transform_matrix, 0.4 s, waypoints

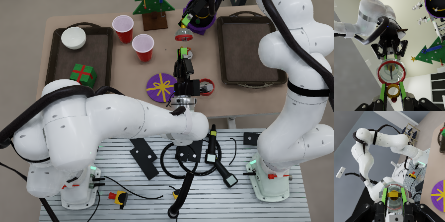R 462 -67 291, -78 61 -12, 40 34 -85, 29. L 361 -54 248, 90 -1 43, 40 34 -85, 27. Camera -223 25 1105, 38 -1 -93, -6 -100 -1
right matrix: 0.482 0.399 -0.780 0.462 0.714 0.337 0.613 -0.067 0.507 -0.853 -0.122 0.291; gripper: 0.029
left matrix: 0.141 0.402 0.905 0.361 -0.939 0.344 -0.006 -0.054 -0.314 -0.848 0.426 0.248; gripper: 0.027

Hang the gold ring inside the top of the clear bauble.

right matrix: 0.482 0.400 -0.779 0.462 0.713 0.338 0.615 -0.068 0.510 -0.852 -0.122 0.291; gripper: 0.000
left matrix: 0.132 0.397 0.908 0.375 -0.939 0.343 -0.013 -0.049 -0.317 -0.852 0.418 0.257; gripper: 0.000
